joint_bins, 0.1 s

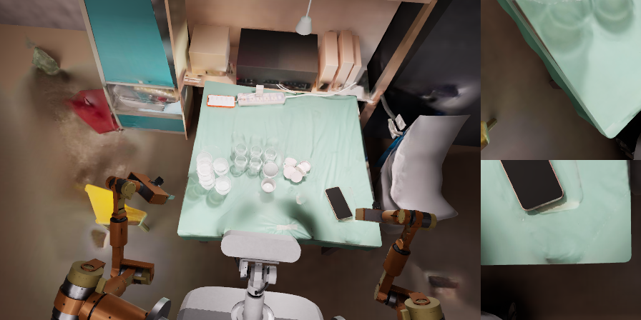R joints 156 -70 -63 -116 14 126 -2, 418 -457 211, 27 0 -96, -2 -100 0, 84. L joints 20 85 -103 -108 -24 112 17, 454 377 171, 25 -41 -87, -58 -79 20, 84. Camera 26 39 1441, 43 3 -90, 10 -100 2

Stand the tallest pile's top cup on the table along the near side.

128 128 128 128 128 128 128 254 129 131 122 133 118 119 147 254
